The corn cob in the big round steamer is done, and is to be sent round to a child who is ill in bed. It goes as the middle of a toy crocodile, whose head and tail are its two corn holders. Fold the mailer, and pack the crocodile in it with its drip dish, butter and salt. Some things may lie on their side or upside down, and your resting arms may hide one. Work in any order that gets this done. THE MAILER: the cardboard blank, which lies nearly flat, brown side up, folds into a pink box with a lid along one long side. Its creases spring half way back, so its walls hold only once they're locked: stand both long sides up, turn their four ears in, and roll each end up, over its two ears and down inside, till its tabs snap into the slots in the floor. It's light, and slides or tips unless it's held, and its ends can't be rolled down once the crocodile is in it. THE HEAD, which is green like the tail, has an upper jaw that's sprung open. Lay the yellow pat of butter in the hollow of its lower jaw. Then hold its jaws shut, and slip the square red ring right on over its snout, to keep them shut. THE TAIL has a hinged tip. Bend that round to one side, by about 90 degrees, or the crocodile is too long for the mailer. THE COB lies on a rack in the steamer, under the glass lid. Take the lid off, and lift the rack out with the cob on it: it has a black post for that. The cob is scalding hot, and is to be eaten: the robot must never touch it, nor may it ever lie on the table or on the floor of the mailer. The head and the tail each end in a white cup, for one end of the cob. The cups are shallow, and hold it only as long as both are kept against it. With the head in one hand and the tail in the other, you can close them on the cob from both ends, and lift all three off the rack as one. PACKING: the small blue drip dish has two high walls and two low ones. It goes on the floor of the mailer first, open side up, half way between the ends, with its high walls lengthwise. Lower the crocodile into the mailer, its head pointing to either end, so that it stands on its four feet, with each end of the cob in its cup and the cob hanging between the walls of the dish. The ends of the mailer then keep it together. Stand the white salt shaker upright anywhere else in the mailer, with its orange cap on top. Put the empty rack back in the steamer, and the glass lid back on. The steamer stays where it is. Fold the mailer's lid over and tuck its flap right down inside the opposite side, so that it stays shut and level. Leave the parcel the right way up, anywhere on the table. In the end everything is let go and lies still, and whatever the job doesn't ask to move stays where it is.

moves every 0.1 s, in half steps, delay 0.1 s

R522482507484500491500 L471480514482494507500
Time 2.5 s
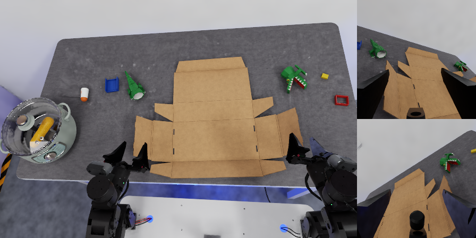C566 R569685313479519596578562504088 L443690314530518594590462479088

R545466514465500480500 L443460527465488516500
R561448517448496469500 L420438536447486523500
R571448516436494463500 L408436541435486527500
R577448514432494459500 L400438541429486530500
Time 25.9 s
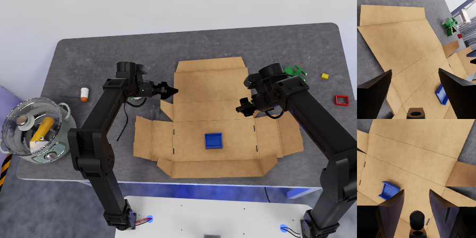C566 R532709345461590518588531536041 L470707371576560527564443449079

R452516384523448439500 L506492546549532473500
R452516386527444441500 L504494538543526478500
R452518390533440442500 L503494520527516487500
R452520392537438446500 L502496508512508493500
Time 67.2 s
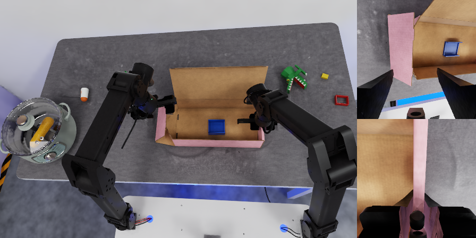C566 R549735339499600507600501492008 L464700341523597505597477499074

R494500492 L496498496
R496500492 L496496496
R496502492 L496496496
R496502492 L496496496
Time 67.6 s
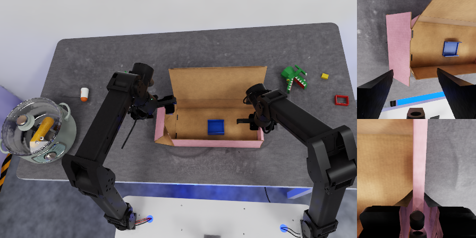C566 R549735339499600507600502492008 L464699341523597505597477499074

R496500492 L494496494
R496502492 L496496496
R496502492 L496498496
R496500492 L496498496
R496500492 L496498496
R496502492 L496498496
R496502492 L488506499498500492486
R496500492 L482516499493500484486
R496500492 L476524503493498474492
R496502492 L474528505494500468500
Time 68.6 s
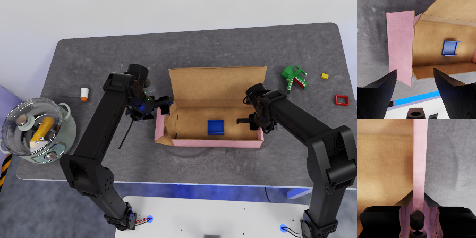C566 R549735339499600507600502492008 L461702341532595502595468501061

R496502492 L476528505496498462500
R496500492 L476528507498498462500
R496500492 L476526507502498462500
R496502492 L476526507506496462500
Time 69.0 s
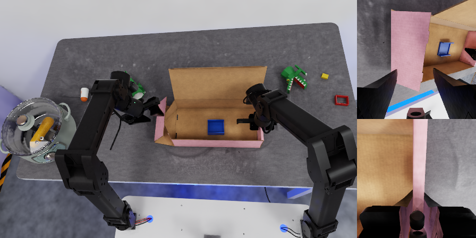C566 R549735339499600507600502492008 L456707343551586501586449506061

R496502492 L476524507508494462500
R496502492 L478524509510494461500
R496500492 L488512505509498476500
R496502492 L492510504509498478500
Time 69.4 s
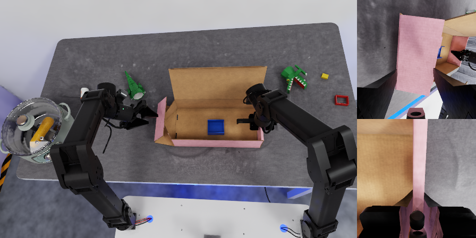C566 R549735339499600507600502492008 L451712344570571507571430508061

R496502492 L492512502511498477500
R496500494 L488514503507496480500
R496500494 L490510503509496482500
R496502492 L496508500509498484500
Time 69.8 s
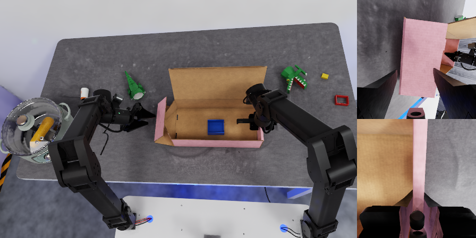C566 R548735339499600507600502493008 L449715345578562512561421507061

R498502492 L496510500507498484500
R498502494 L496506500505498488500
R498500494 L498506500505498488500
R498500492 L498508500507498488500
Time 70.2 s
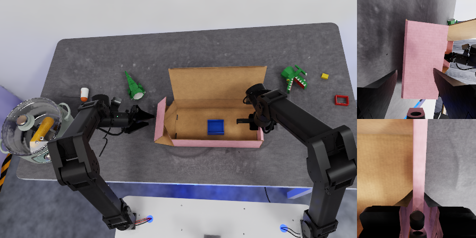C566 R548735339499600507600502493008 L449716345582556515556417506061

R498502492 L498508498507498488500
R498502494 L498502498506500494500
R498500494
R498500494
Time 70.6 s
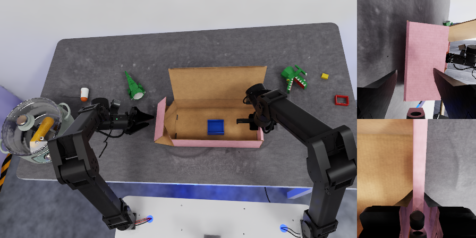C566 R548735339499600507600502493008 L448718345584551518551414504061

R498502492
R498502492
R498500494
R498500494
